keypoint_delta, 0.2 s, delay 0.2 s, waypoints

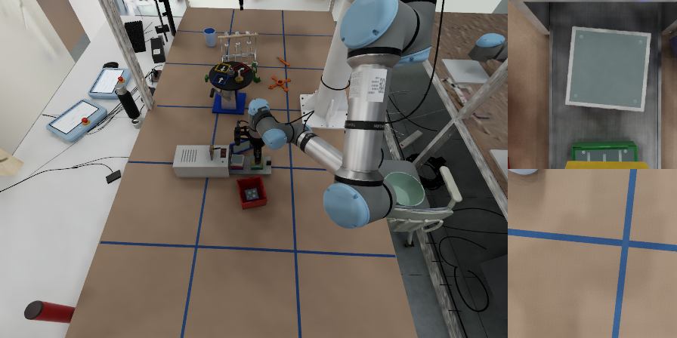R -74 851 1883, 4 100 -2, -7 3 100, 87. L 27 968 707, 0 100 -1, -1 1 100, 56. Camera 1048, 1 83 55, 100 -1 0

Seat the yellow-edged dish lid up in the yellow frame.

R500500500500500504500500495 L500482499500499462500501542
